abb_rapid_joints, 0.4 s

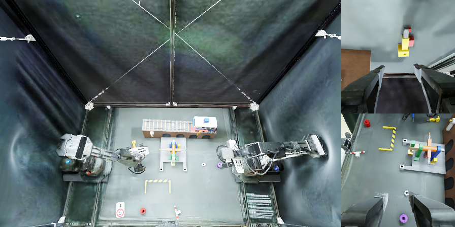R joints 6 -49 35 0 66 0, -27 -235 285, -6 59 -81, 99 12 1, 31. L joints -5 1 42 39 65 47, 114 223 68, 59 15 -79, -25 97 0, 43. Camera -228 7 1228, 44 0 -90, 0 -100 0
T_ROB_R: MoveAbsJ [6.3,-48.7,35.3,-0.3,65.8,0.4], vmax, fine, tool0;
T_ROB_R: g_MoveTo 30.5;
T_ROB_L: MoveAbsJ [-4.7,1.4,42.5,39.1,64.9,46.7], vmax, fine, tool0;
T_ROB_L: g_MoveTo 42.8;

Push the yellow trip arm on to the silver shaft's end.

T_ROB_R: g_MoveTo 31.2;
T_ROB_L: MoveAbsJ [-3.4,1.5,45.3,40.2,62.6,45.5], vmax, fine, tool0;
T_ROB_L: g_MoveTo 43.5;
